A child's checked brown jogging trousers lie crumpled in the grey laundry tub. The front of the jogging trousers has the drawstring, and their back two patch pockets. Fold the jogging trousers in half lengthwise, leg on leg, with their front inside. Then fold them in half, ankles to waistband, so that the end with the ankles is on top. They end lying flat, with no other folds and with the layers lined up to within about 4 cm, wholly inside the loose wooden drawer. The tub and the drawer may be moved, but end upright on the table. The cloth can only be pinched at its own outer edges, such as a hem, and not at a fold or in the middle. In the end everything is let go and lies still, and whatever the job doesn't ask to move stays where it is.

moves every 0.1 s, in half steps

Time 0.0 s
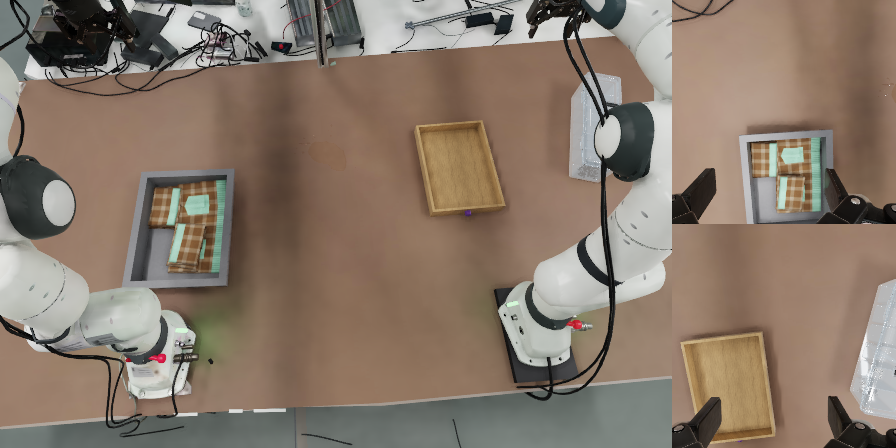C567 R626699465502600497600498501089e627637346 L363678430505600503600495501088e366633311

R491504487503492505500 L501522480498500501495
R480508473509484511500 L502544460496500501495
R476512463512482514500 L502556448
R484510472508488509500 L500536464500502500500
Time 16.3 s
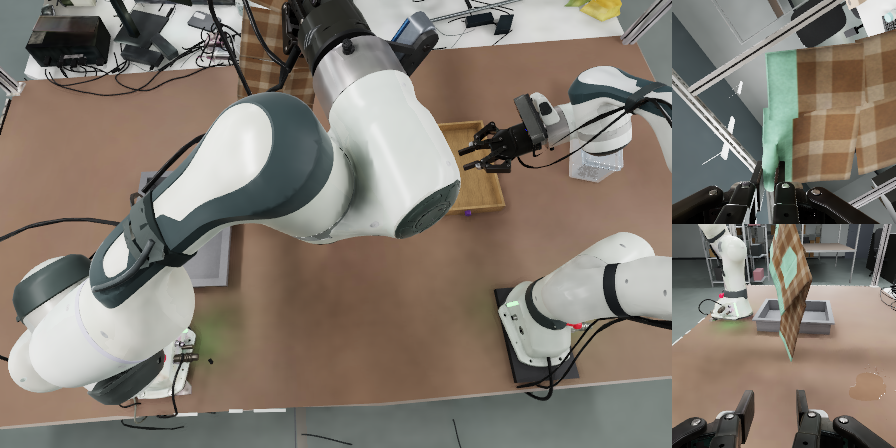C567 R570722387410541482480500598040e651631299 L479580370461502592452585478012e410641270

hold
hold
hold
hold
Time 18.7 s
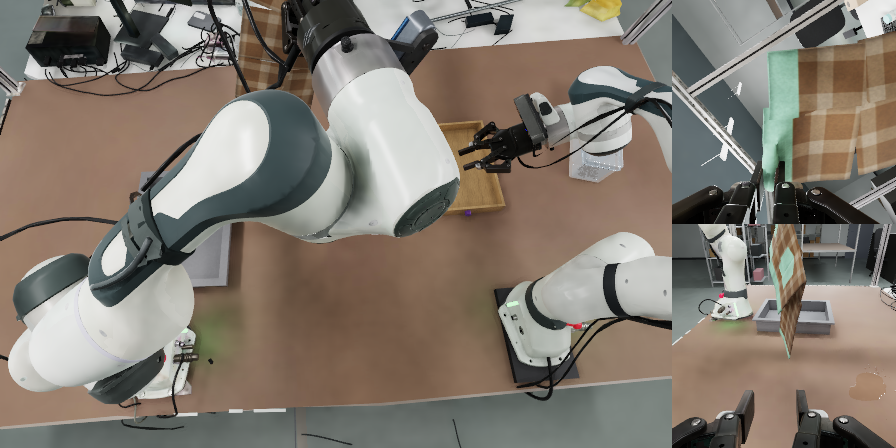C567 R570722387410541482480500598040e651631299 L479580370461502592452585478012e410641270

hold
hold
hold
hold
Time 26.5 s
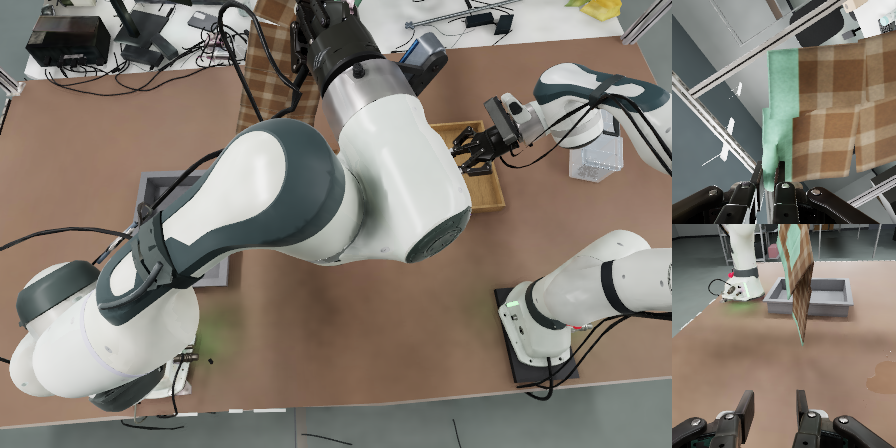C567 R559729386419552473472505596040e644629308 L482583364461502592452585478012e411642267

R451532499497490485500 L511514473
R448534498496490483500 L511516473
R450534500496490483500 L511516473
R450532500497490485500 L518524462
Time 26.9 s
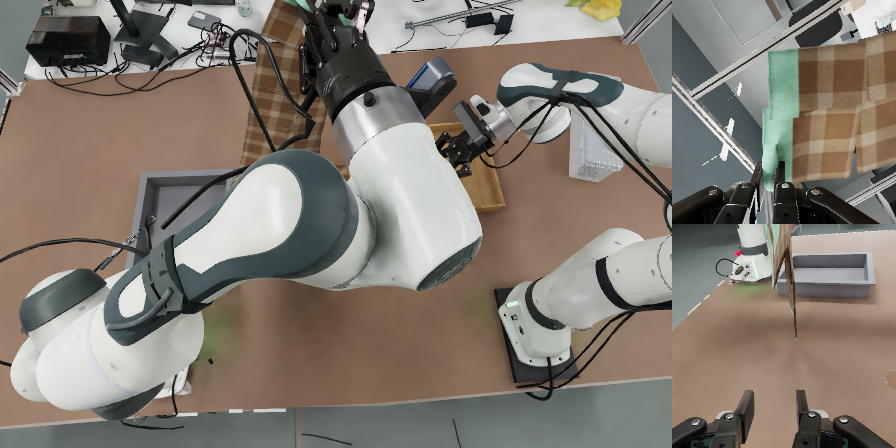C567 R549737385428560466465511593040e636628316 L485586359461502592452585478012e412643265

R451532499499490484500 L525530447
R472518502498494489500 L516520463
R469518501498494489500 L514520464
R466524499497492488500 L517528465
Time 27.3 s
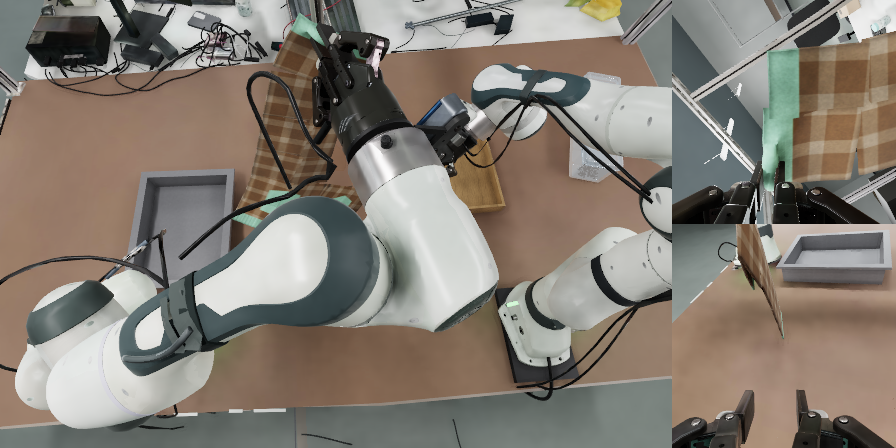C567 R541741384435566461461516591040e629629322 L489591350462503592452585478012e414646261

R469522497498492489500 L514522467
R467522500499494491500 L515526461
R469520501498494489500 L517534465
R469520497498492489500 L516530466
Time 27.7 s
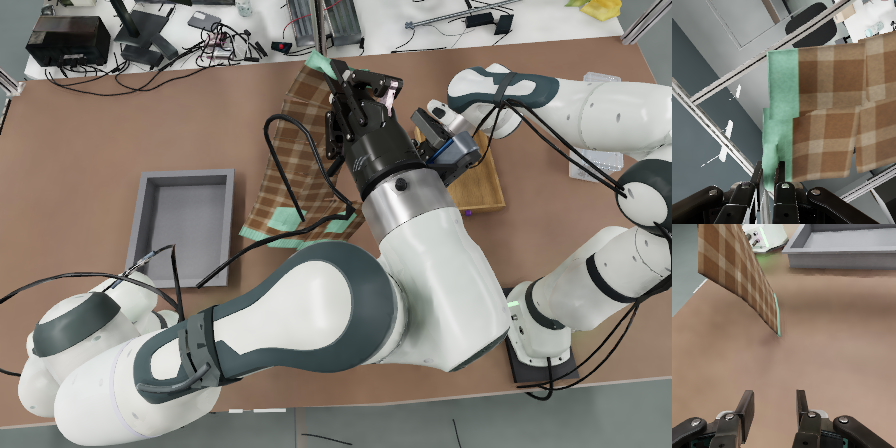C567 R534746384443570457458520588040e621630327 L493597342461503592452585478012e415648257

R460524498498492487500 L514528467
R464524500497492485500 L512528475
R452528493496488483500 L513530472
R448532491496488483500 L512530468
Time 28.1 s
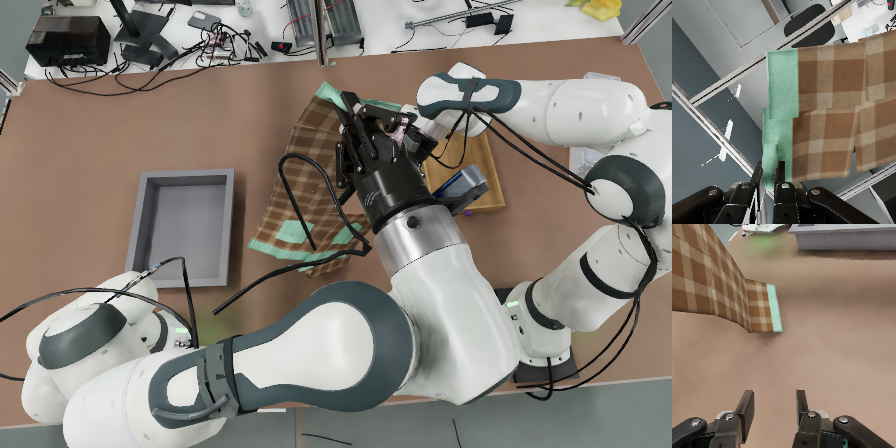C567 R525752382454575452454527585040e611633332 L496603336461502592452585478012e416650254

R455526494496488483500 L513530472
R458518492496488483500 L511530476
R448522487502492484500 L509530475
R442530481506494487500 L510528472
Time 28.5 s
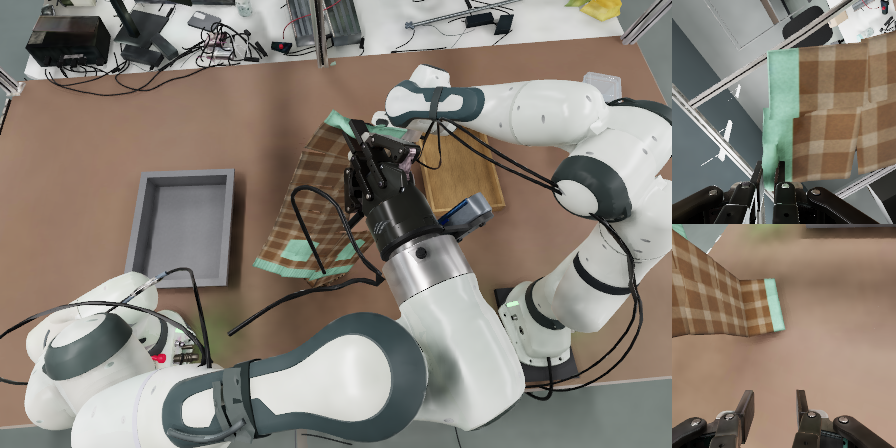C567 R515757379467579449451532581040e602638336 L499609330461502592452585478012e417652251

R457520483506498491500 L507518481
R458516484507500493500 L501506494
R455516482512500492500
R437524470512500489500
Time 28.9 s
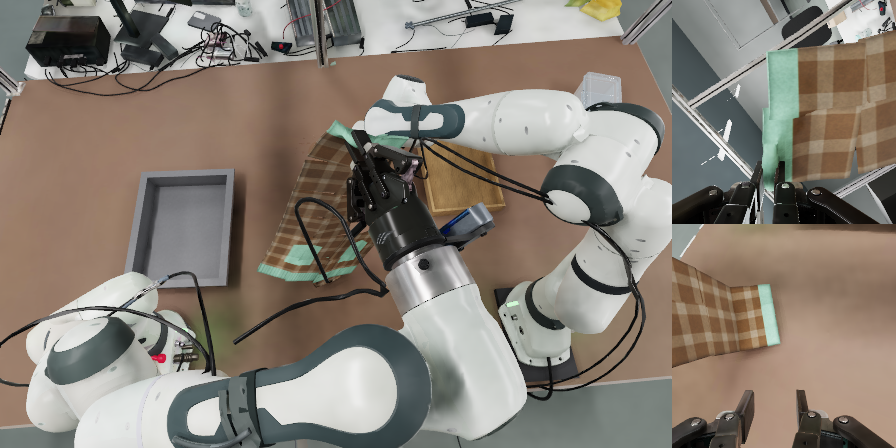C567 R505761375472584454452529583040e597639335 L499611329461502592452585478012e417653251

R457520478507500493500
R467514486508500494500
R461510481512500492500
R437514460515500490500
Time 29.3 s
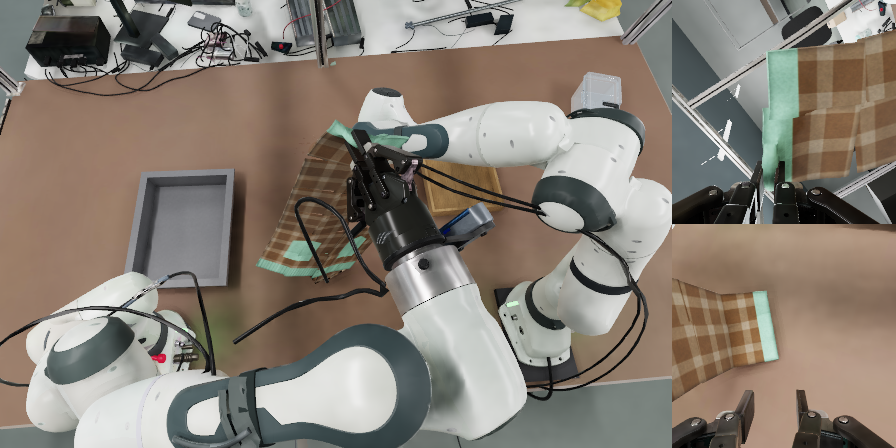C567 R496764369477589461454525585040e592641333 L499611329461502592452585478012e417653251

R457516471508500494500
R467514486508502494500
R461510481510502493500
R440512461513500491500
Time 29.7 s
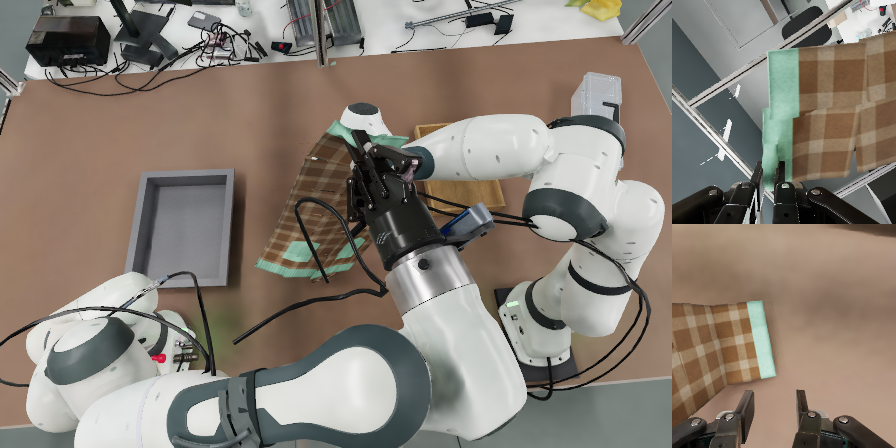C567 R486766363481593468455521587040e587643331 L499611329461502592452585478012e417653251

R458514470510500493500
R476510492507500496500
R478506493507500496500
R471508481506500494500
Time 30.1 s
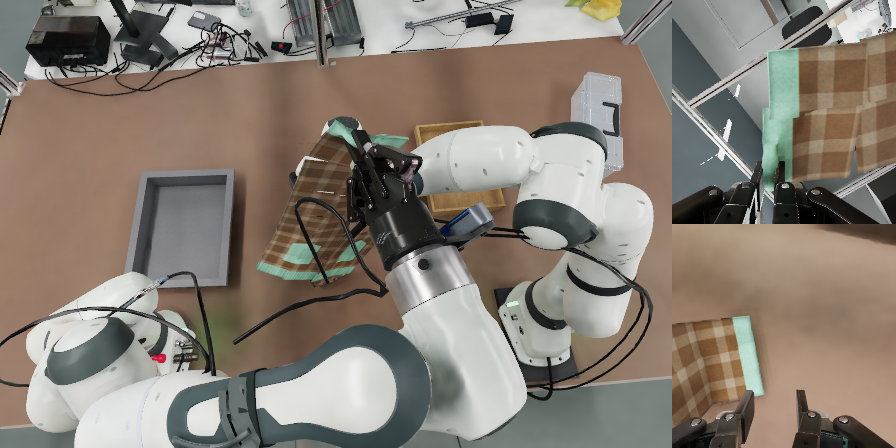C567 R480768359485595473455517588040e583646329 L499611329461502592452585478012e417653250

R473510482506500494500
R482506495
R488504496503502498500
R490504492
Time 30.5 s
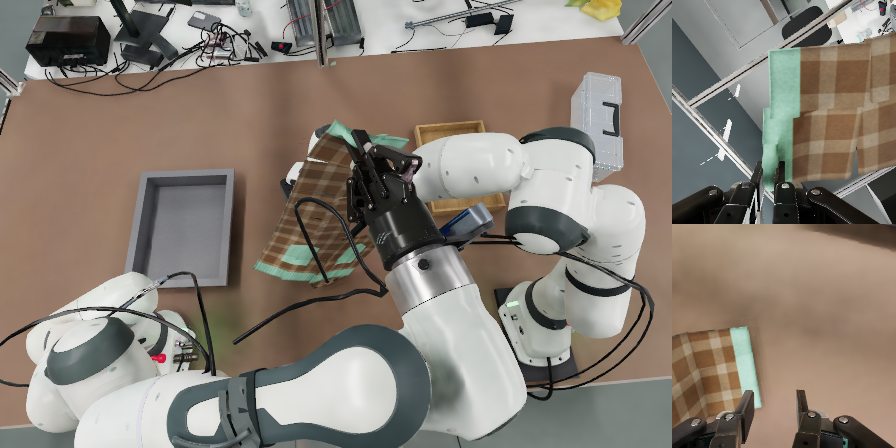C567 R476769357486596476456516588040e580648328 L499611329461502592452585478012e417653250

R488504493503500498500
R488504496
R487506494503500498500
R494504494
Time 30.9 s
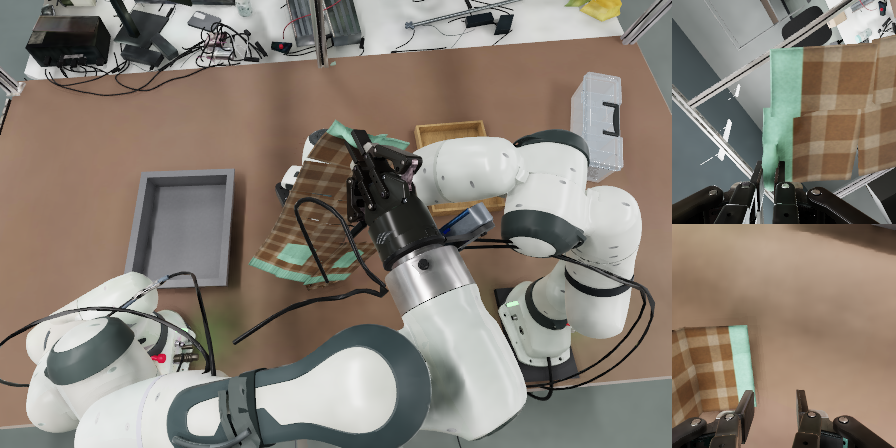C567 R474770355487597478456515589040e579649327 L499611329461502592452585478012e417653250

hold
R501500504
hold
hold
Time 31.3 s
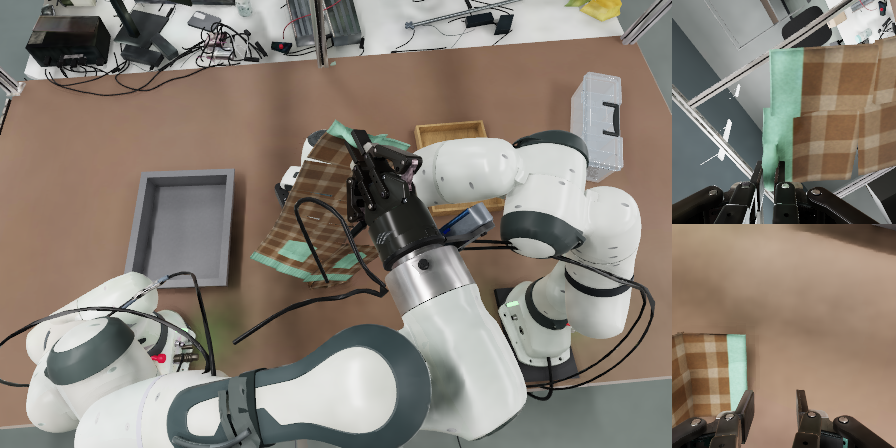C567 R474770356488597478456514589040e578649327 L499611329461502592452585478012e417653250

hold
hold
hold
hold
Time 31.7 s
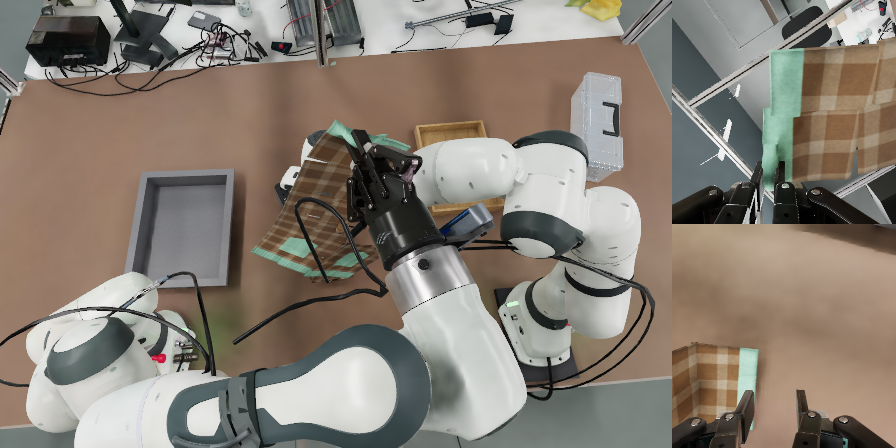C567 R474770356488597478456515589040e578649327 L499611329461502592452585478012e417653250

hold
hold
hold
hold
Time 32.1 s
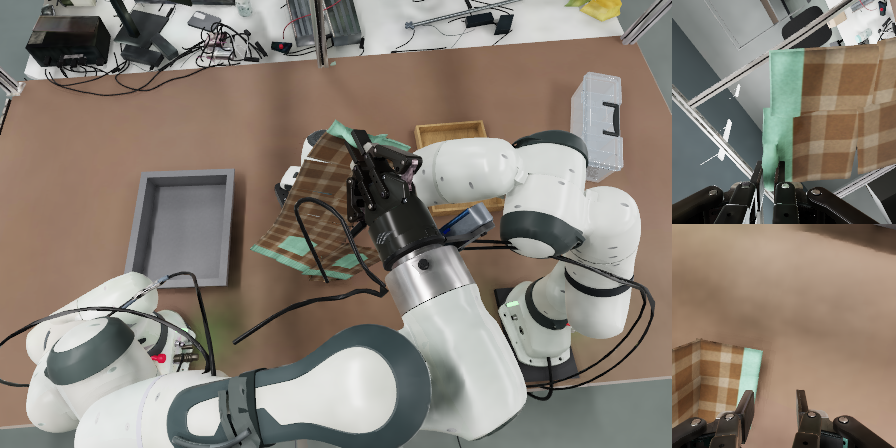C567 R474770356488597478456515589040e578649327 L499611329461502592452585478012e417653250

hold
hold
hold
hold
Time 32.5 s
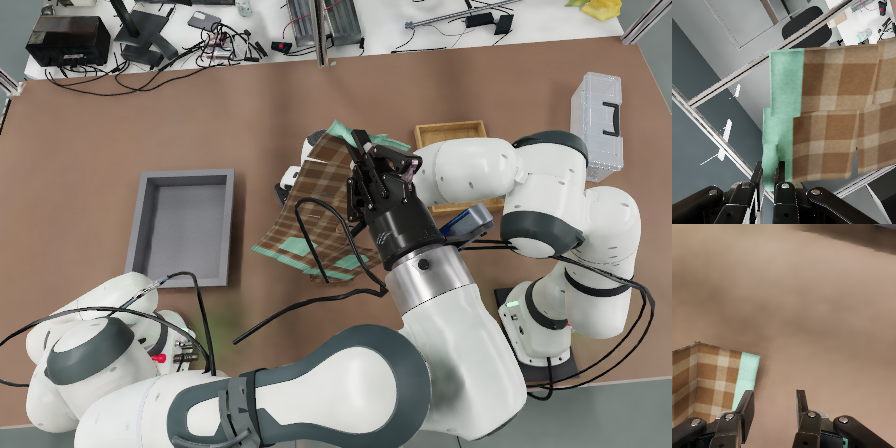C567 R474770356488597478456515589040e578649327 L499611329461502592452585478012e417653250

hold
hold
hold
hold
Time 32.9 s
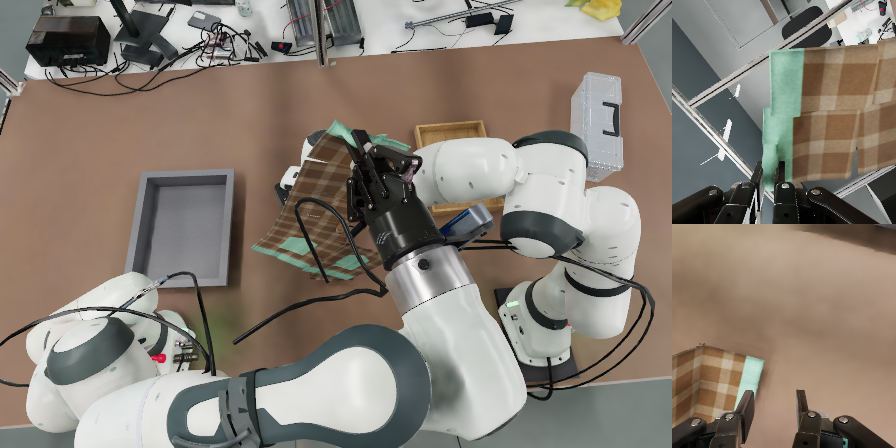C567 R474770356488597478456515589040e578649327 L499611329461502592452585478012e417653250

hold
hold
hold
hold
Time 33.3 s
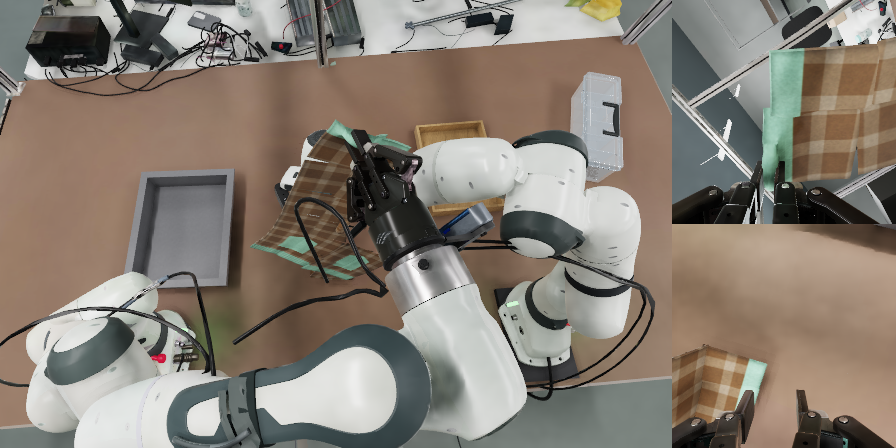C567 R474770356488597478456515589040e578649327 L499611329461502592452585478012e417653250

hold
hold
hold
hold
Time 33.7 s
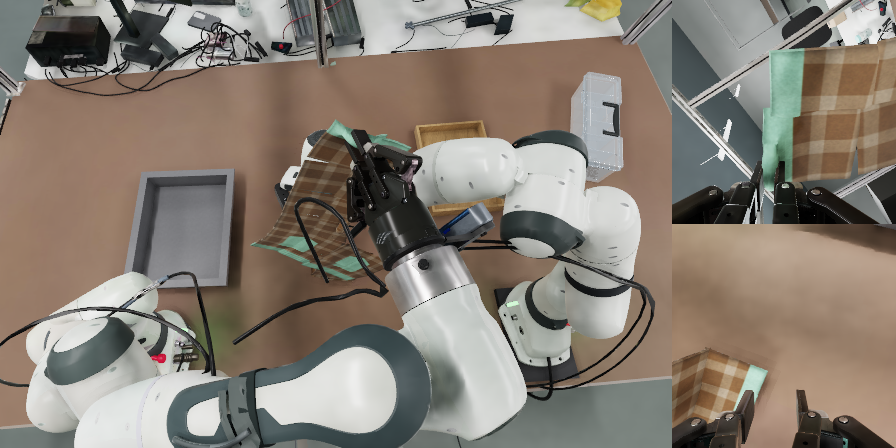C567 R474770356488597478456515589040e578649327 L499611329461502592452585478012e417653250

hold
hold
hold
hold
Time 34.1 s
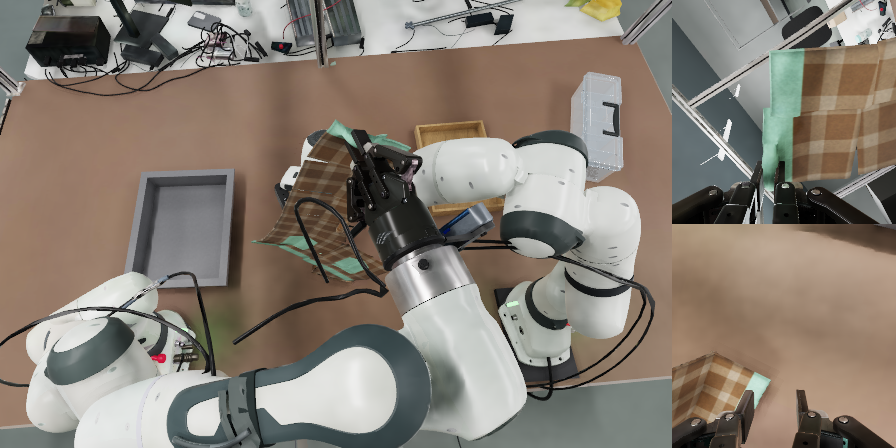C567 R474770356488597478456515589040e579649327 L499611329461502592452585478012e417653250

hold
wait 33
R522498519506516498500
R545494539511532498500
R564492546515536497500
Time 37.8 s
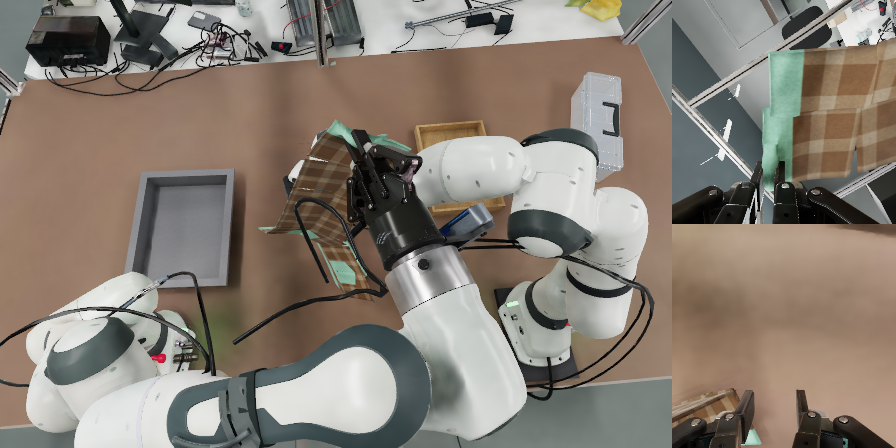C567 R479769361486598484471511595040e582646326 L499611329461502592452585478012e417653250

R561490541514534496500
R555494533514534496500
R557494527515536497500
R562496510512536499500
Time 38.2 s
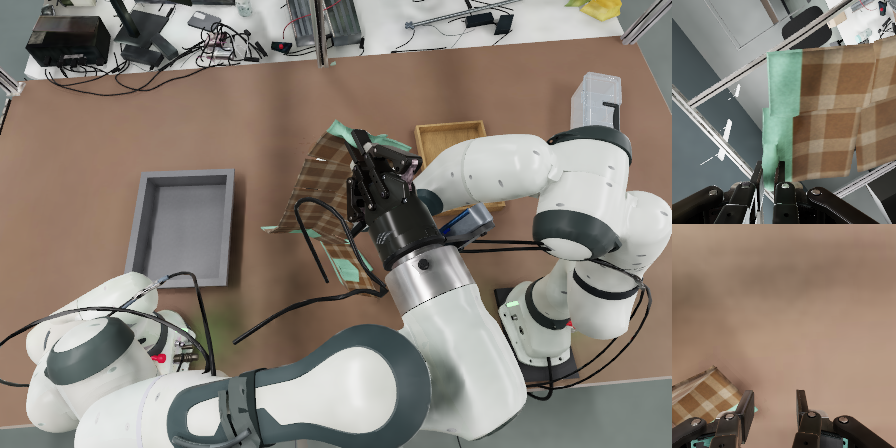C567 R491768368485599497497503600040e589640323 L499611329461502592452585478012e417653250

R562498495509536499500
R558500483501536502500
R554500473496536505500
R556502461493534507500
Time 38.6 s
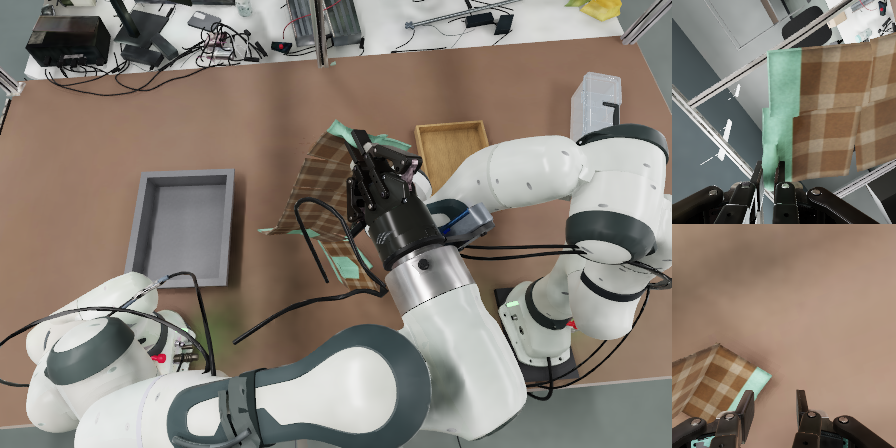C567 R502768364484599500525504597040e599635321 L499611329461502592452585478012e417653250

R556504454493532507500
R536502464496520505500
R533502466496520505500
R534504468496524505500
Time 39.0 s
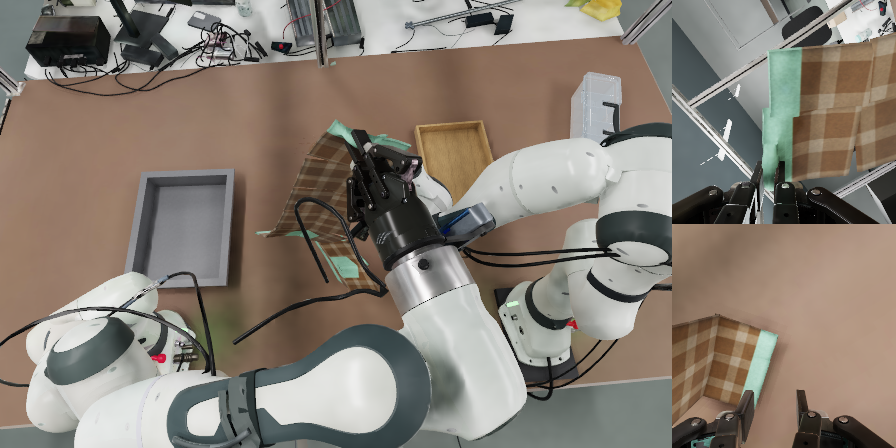C567 R510769356480598500542509590040e606632319 L499611329461502592452585478012e417653250

R538504460496522505500
R522500476498512504500
R516500484499510503500
R516502484498512501500
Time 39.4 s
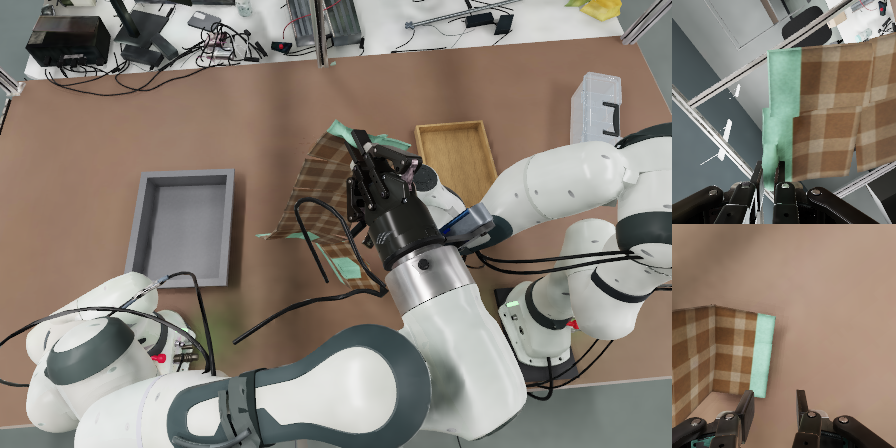C567 R515769351478597500551512585040e612630318 L499611329461502592452585478012e417653250

R522502478498510501500
R515498483499508503500
R511500488499508503500
R513502487498506501500
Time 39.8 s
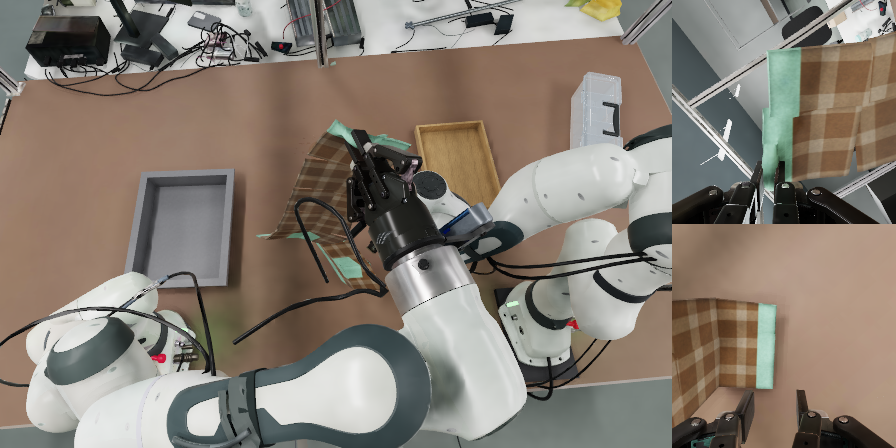C567 R518770348476597501556513582040e615630318 L499611329461502592452585478012e417653250

R511500488498506501500
R511500488498508501500
R511502488499506503500
R507500493
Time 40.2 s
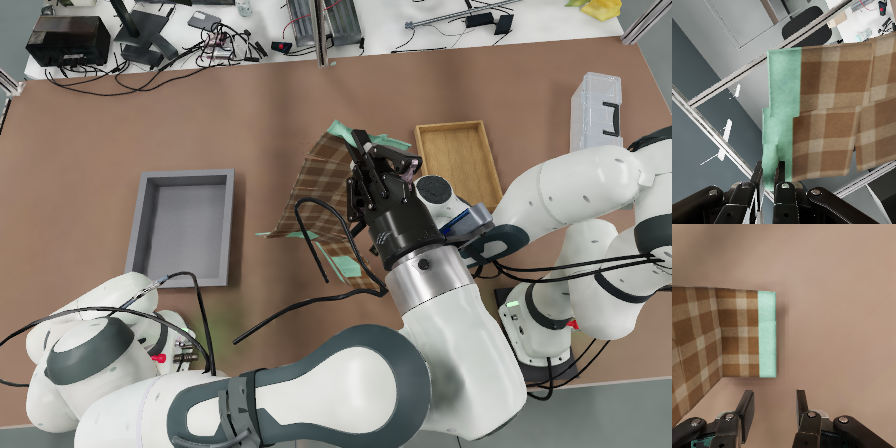C567 R520770346475597501559514579040e616629317 L499611329461502592452585478012e417653250

R503498498
hold
hold
hold
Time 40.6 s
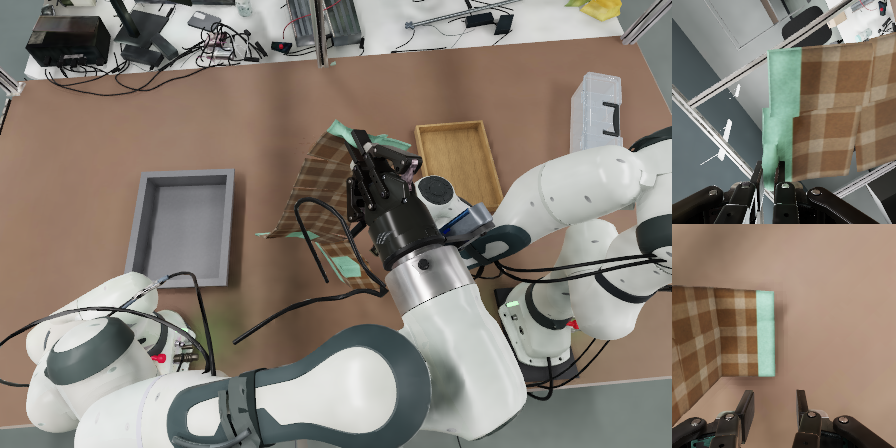C567 R520770346475597501559515579040e617629317 L499611329461502592452585478012e417653250

hold
hold
hold
hold
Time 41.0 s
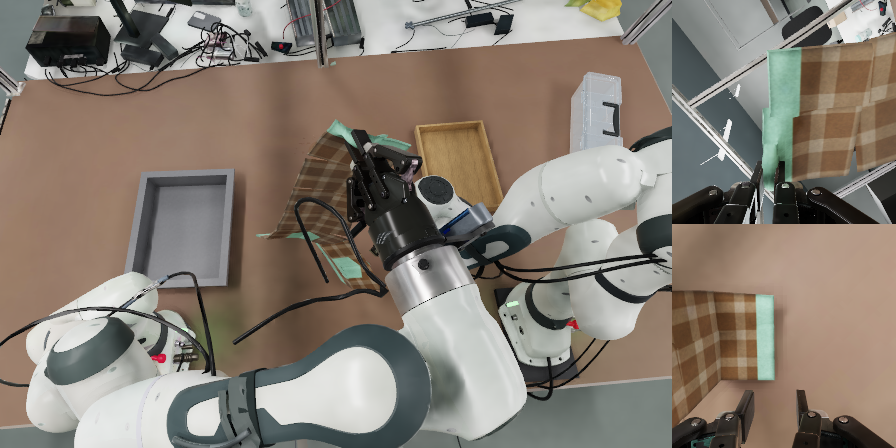C567 R520770346475597501559515579040e617629317 L499611329461502592452585478012e417653250

hold
hold
hold
hold
hold
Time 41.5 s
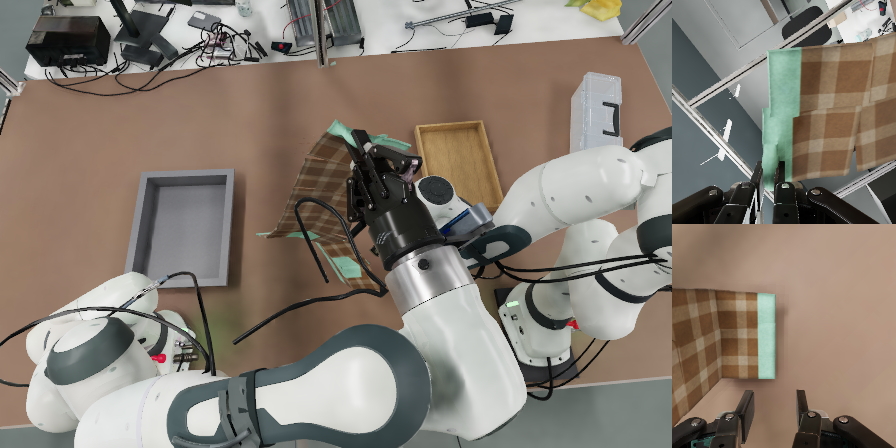C567 R520770346475597501559515579040e617629317 L499611329461502592452585478012e417653250

hold
hold
hold
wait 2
R484526501504502495500
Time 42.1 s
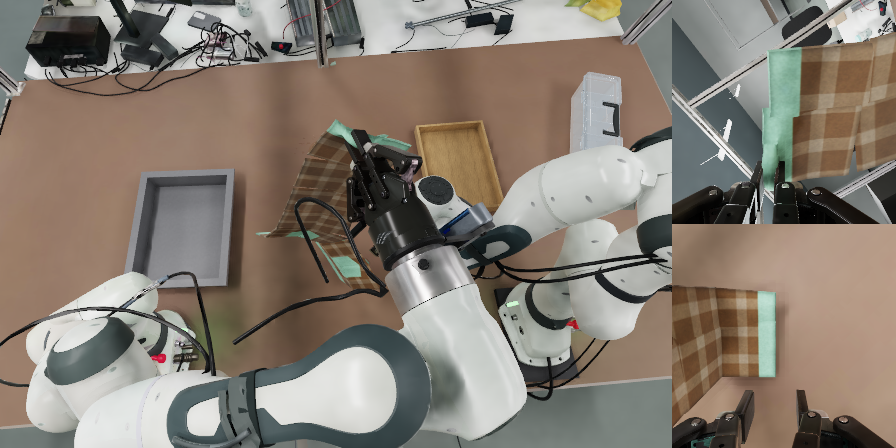C567 R520770346476597501560514579040e615630317 L499611329461502592452585478012e417653250

R468552502507504493500
R460562505510504493500
R460558505510504493500
R466548503508504494500
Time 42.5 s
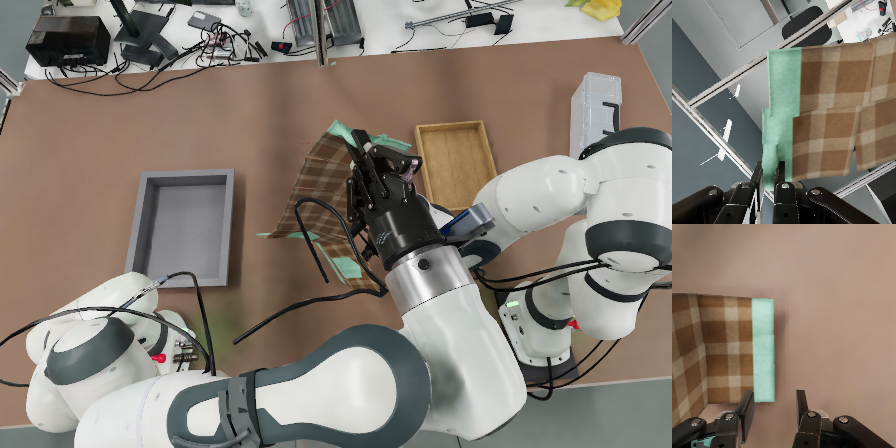C567 R513782346481598508562506578040e600634317 L499611329461502592452585478012e417653250

R466550503508504494500
R477534506505502497500
R484526506505502497500
R489522505
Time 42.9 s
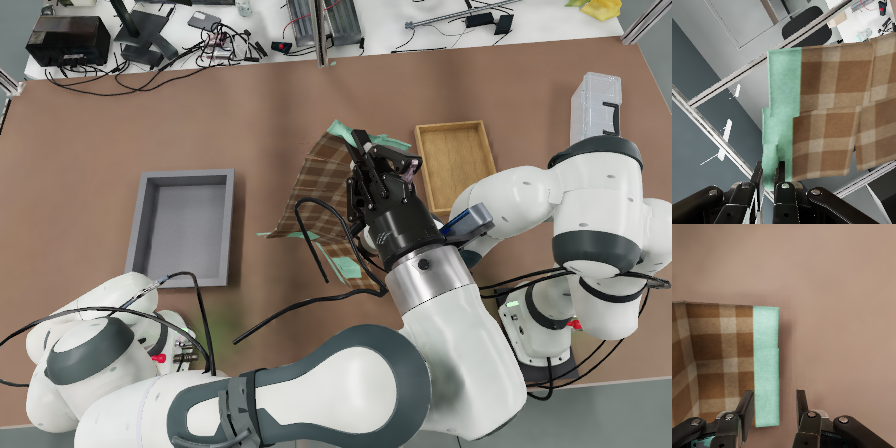C567 R509789347484598511564502577040e590638316 L499611329461502592452585478012e417653250

R491526501503502498500
R491524501
R494518502
R497518502
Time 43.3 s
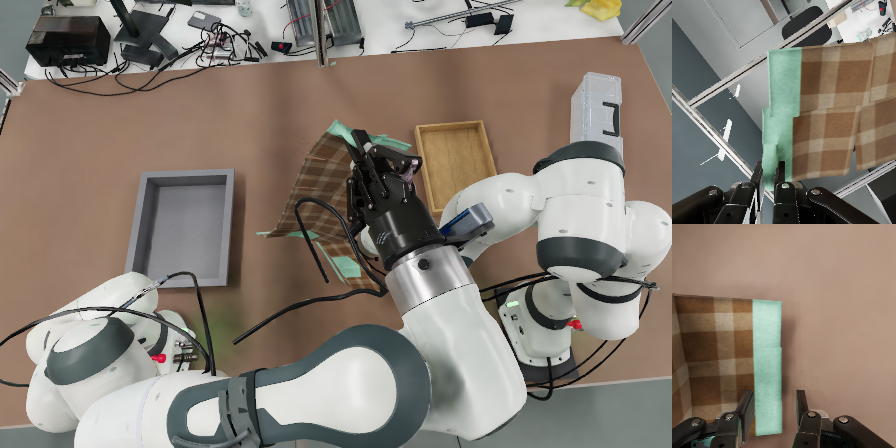C567 R508793347485598513564500576040e586641316 L499611329461502592452585478012e417653250

R496512501
R496510501
R496512501
R497518502
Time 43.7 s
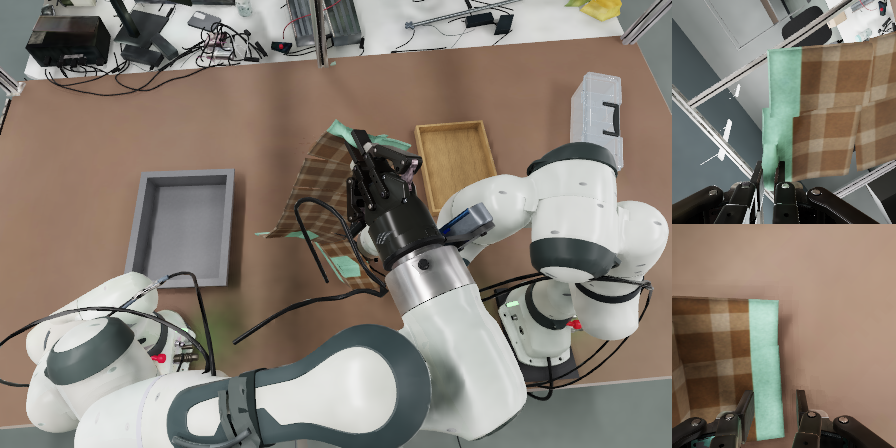C567 R508796347485598513565500576040e584642316 L499611329461502592452585478012e417653250

R497518502
R497510499500500500460
R497504499500500500460
R500502500500500500463
